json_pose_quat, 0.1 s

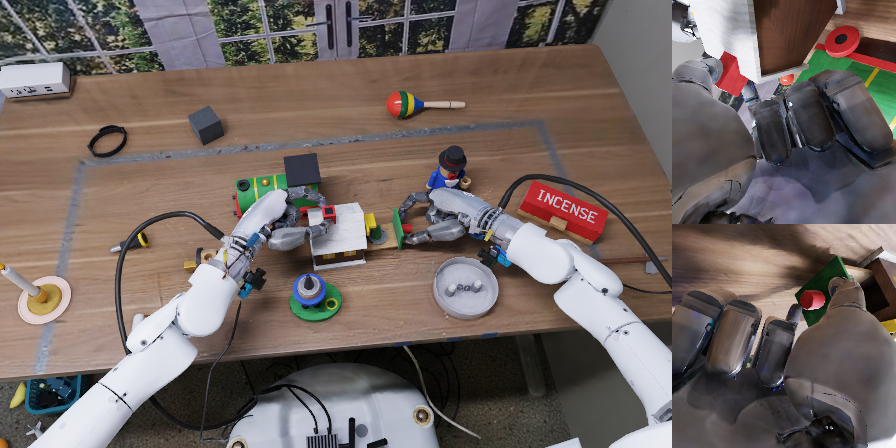R 497 -205 32, 1 71 -71, -99 8 8, 38, tips -48 -145 227, -44 -192 228, -17 -148 123, 4 -150 118, 19 -160 112. L 498 -53 123, 1 -87 -50, 100 6 -8, 19, tips -66 145 222, -67 175 223, -34 144 125, -13 145 122, 3 153 113. Camera 44 12 879, 50 -9 -86, -17 -98 0
{"right": {"position": [0.497, -0.205, 0.032], "rotation": [0.257, -0.614, 0.690, 0.284], "gripper": 0.038, "thumb": [-0.048, -0.145, 0.227], "index": [-0.044, -0.192, 0.228], "middle": [-0.017, -0.148, 0.123], "ring": [0.004, -0.150, 0.118], "little": [0.019, -0.160, 0.112]}, "left": {"position": [0.498, -0.053, 0.123], "rotation": [0.343, 0.579, 0.642, -0.367], "gripper": 0.019, "thumb": [-0.066, 0.145, 0.222], "index": [-0.067, 0.175, 0.223], "middle": [-0.034, 0.144, 0.125], "ring": [-0.013, 0.145, 0.122], "little": [0.003, 0.153, 0.113]}}

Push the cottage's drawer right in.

{"right": {"gripper": 0.040}, "left": {"position": [0.497, -0.053, 0.115], "rotation": [0.337, 0.579, 0.646, -0.367], "gripper": 0.000, "index": [-0.066, 0.175, 0.223]}}
